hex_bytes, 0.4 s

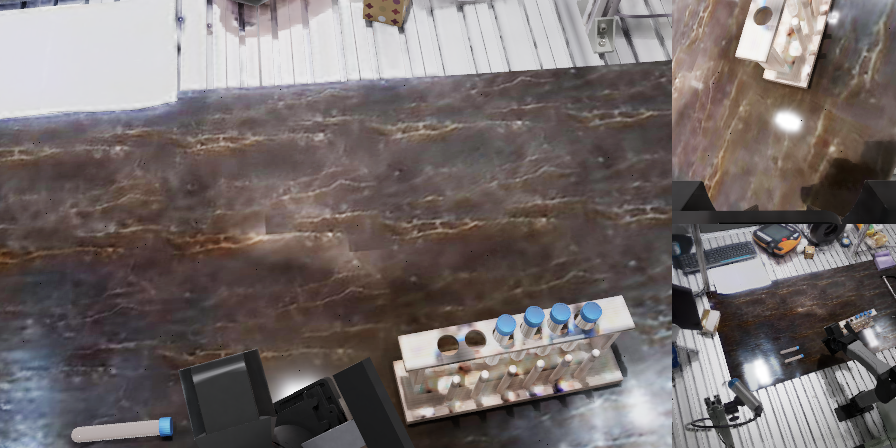R -47 717 172, 28 85 44, 44 30 -85, 42. Camera 805, 0 86 50, 100 0 0

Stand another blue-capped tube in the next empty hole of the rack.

58471B80069956D9B86EC
